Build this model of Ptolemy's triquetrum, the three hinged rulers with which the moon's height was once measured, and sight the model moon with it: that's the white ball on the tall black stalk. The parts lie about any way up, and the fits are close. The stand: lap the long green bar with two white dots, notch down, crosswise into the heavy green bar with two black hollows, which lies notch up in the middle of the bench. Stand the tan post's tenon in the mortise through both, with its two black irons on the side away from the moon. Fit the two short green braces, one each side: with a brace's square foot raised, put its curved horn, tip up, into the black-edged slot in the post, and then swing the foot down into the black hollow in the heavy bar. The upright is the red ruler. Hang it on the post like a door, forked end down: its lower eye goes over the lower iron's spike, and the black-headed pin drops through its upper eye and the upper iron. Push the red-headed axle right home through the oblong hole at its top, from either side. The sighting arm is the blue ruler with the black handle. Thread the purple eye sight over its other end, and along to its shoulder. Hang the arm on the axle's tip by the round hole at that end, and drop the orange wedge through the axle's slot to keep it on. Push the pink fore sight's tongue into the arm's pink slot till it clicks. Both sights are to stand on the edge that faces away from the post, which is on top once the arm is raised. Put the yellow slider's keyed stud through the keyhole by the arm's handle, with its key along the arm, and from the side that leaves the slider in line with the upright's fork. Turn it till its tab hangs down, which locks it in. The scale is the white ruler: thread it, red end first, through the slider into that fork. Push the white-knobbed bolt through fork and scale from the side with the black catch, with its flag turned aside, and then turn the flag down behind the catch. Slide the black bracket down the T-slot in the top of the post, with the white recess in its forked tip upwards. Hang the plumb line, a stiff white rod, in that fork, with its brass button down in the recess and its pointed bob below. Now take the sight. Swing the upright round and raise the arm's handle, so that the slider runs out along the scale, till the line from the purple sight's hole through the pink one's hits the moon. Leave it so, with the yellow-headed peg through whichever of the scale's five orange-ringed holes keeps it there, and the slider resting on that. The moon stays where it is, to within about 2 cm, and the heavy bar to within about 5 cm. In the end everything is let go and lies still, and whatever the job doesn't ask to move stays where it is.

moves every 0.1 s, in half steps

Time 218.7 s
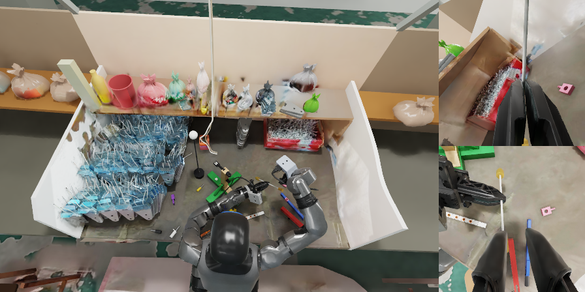C557 R566718353479589541579490561017e580693300 L560743360592494538527580446003e479750321

R536466529527488456500e493478486 L492482509492498497498
R528474530522488459500e489478491 L478460519483494493498
R521482526516490465500 L467446528476492493498
R519494522510494471500 L447422540464490488498
R514492519509494475500 L435408548456490487498
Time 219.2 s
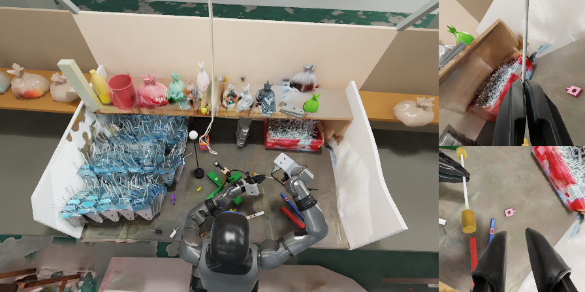C557 R571712358497584554567461564017e579690298 L553732366590497544534568435003e477748323

R512492515508496481500 L417408553451490480498
R508494513506498487500 L406418555449490476498
R506496509504500491500 L388440560448490466498
R504498505502502494500 L379456564450492460498
R503500502 L372478564454490450498
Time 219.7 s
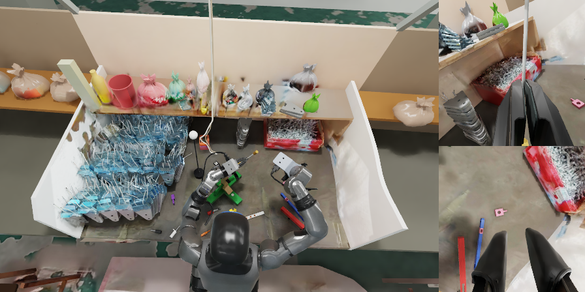C557 R572711359501582557563455563017e579690298 L531717378585494553552530420003e471743326

R505500503 L368496566455490449498
R505500503 L379508559462486446498
R505500503 L390510554466482446498
R505502503 L417512539475474455498
R505500503 L439510527484468463498
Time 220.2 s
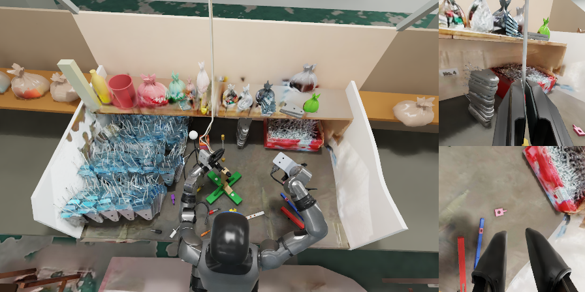C557 R572711359502582557563455563017e579690298 L507719390569480569568485428003e467748321

R505500503e496492495 L455514511494468477498
R505502503e496492495 L458514501502470487498
R504506501 L452536500505478496498e502532468
R504508501 L450556500506486502498e496530466
R503504502 L445580500507496507498
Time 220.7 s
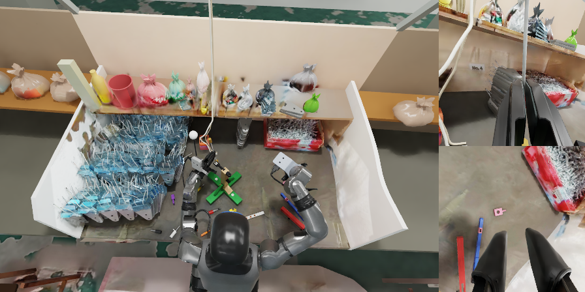C557 R572711360502582557563454563017e579689297 L496728391554474580577478441003e468755315

R503502502 L446596498508502513498
R503502502 L468596491511510517498
R503502502 L490590486515514522498
R503502502 L515572481516520523498
R503502502 L529562478516522523498
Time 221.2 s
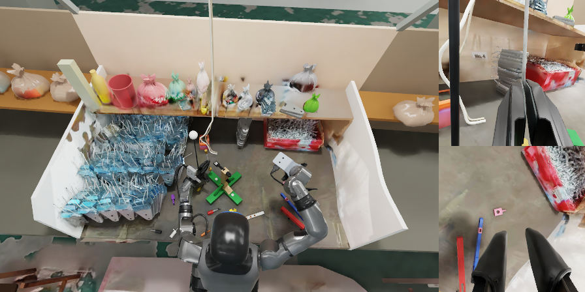C557 R572711360502582557563454563017e579689297 L490745390561473575575489435003e466758311

R503502502 L537538474512518518498
L538520472510514514498
L530510477506510509498
L522506481503506507498
L515504488501504506498
